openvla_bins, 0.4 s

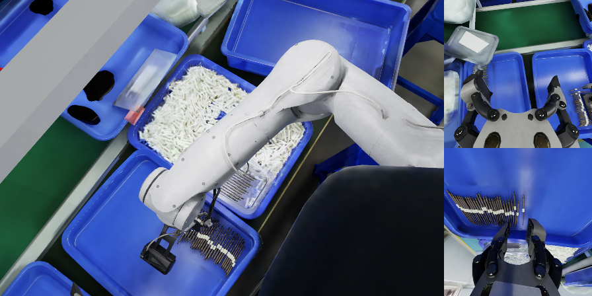R -87 167 963, 0 33 94, -84 -51 18, 35. L -319 301 756, -61 -33 72, 66 -71 24, 121. Camera 1021, 0 -34 -94

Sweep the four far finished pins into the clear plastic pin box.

127 130 133 126 125 128 72 128 128 128 128 128 128 255
